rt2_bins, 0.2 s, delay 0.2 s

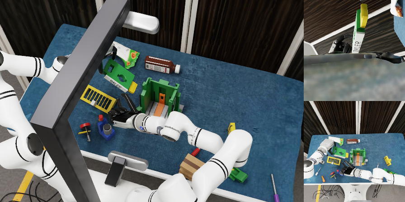R 377 101 227, 85 50 16, -9 44 -89, 36, tips -14 74 140, -26 127 140, -27 81 80, -45 84 77, -63 89 72. L 475 189 270, -12 -22 -97, 98 -19 -8, 71, tips 12 60 144, 24 145 142, 30 85 81, 49 88 78, 67 93 74. Camera -295 -242 1502, 47 16 -87, 31 -95 0

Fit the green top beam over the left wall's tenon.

0 130 130 128 130 129 126 169 128 128 128 128 128 128 128 128 128 128 128 128 128 128 128 127 127 127 128 129 127 138 128 128 128 128 128 128 128 128 128 128 128 128 128 128 128
